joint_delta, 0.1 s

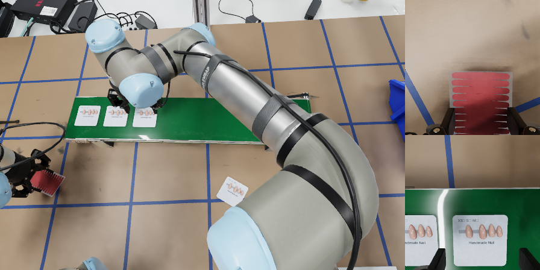R joints 126 -43 56 -104 -91 39, 574 193 111, 0 0 -100, -7 -100 0, 83. L joints -51 -94 -135 -42 90 -28, 385 509 39, 0 0 -100, 91 -41 0, 59. Camera 173 -22 811, 41 4 -91, -2 -100 -5

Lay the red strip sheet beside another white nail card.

R500500500500500500501 L342551460490503550490
